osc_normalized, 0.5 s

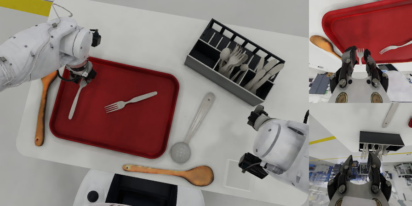R 375 -279 231, 36 -13 -92, 27 96 -3, 44. L 413 268 60, -17 3 -98, -13 -99 0, 21. Camera 227 -11 998, 16 4 -99, 22 -98 0

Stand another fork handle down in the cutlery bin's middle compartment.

[0.000, 0.000, 0.000, 0.000, 0.000, 0.000, 0.25, 0.004, 0.000, 0.011, 0.000, 0.000, 0.000, 1.00]
